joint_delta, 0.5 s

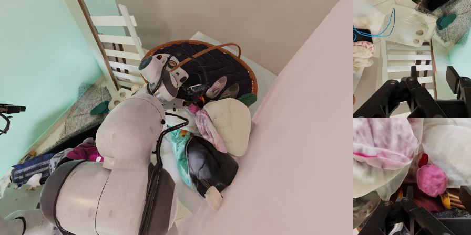R joints -9 3 0 -125 -40 126 28, 529 -442 248, -1 -53 -85, 23 82 -52, 67. L joints -32 -54 31 -151 31 128 -13, 422 266 406, 47 -7 -88, 16 99 0, 45. Camera 96 -374 975, 44 0 -90, -1 -100 0

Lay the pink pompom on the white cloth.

R481523497490479535512499 L500500500500500500500499
